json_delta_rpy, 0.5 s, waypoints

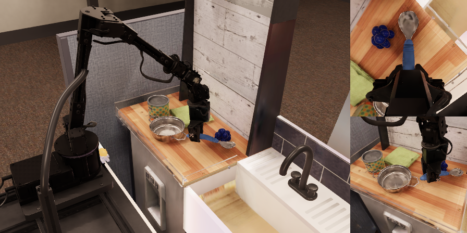R 303 -37 44, 6 -5 -100, -73 -69 -1, 23. Camera -156 -729 630, 42 73 -54, 87 -50 0

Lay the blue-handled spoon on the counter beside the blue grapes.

{"arm": {"position": {"x": 12.0, "y": -17.3, "z": -18.8}, "rotation": {"roll": -2.0, "pitch": -1.9, "yaw": -1.4}, "grip": 0.00}}
